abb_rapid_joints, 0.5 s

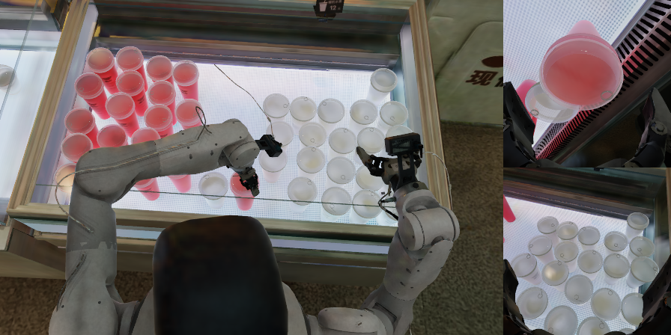R joints -78 -57 120 -130 -36 -8 78, 458 -348 450, 94 24 -25, 25 -97 2, 126. L joints -4 -81 15 -77 -14 7 -69, 429 -17 214, 1 -10 -100, -81 -58 5, 112. Camera -5 -48 1331, 39 1 -92, 6 -100 1
T_ROB_R: MoveAbsJ [-78.5,-57.0,120.1,-130.5,-35.7,-8.1,78.1], vmax, fine, tool0;
T_ROB_R: g_MoveTo 126.2;
T_ROB_L: MoveAbsJ [-3.7,-80.6,14.9,-77.0,-14.5,7.3,-69.2], vmax, fine, tool0;
T_ROB_L: g_MoveTo 112.4;

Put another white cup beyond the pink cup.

T_ROB_L: MoveAbsJ [1.6,-94.7,12.7,-55.5,-13.9,23.2,-58.1], vmax, fine, tool0;
T_ROB_L: g_MoveTo 113.7;
